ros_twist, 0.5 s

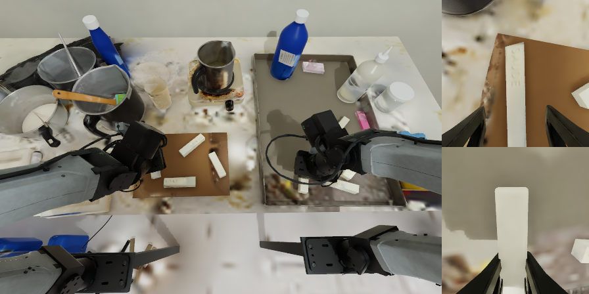R 218 -266 41, 15 -6 -99, -29 -96 1, 23. L 283 191 66, 53 10 -84, 18 -98 0, 60. Camera 53 -4 599, 42 -3 -91, -6 -100 0

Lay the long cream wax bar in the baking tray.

right_twist: {linear: {x: 0.001, y: -0.001, z: -0.003}, angular: {x: 0.00, y: -0.01, z: 0.00}}
right_gripper: {position: 0.000}
left_twist: {linear: {x: 0.000, y: 0.000, z: 0.000}, angular: {x: 0.00, y: 0.00, z: 0.00}}
left_gripper: {position: 0.059}
